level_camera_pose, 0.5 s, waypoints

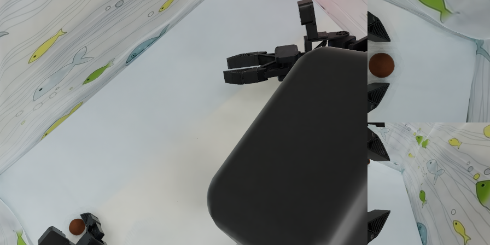R 94 915 260, -96 26 -6, 18 79 58, 78. L -270 1083 -103, -42 85 32, 62 0 79, 67. Camera 1111, 0 99 15, 100 0 0
R524729315404526494518579558078 L432771224458585532562500579067

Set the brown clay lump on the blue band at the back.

L433771225458585533562500578043
